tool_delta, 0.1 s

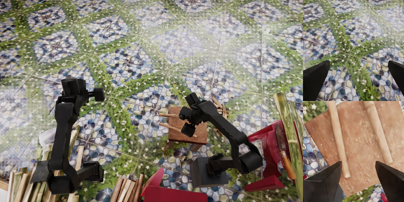R 200 890 375, -8 99 15, 53 -8 84, 48. L -331 700 472, -3 63 78, 100 -2 5, 86. Camera 1241, -2 86 51, 100 2 0

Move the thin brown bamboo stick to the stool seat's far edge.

R498471530508487482495 L500500500
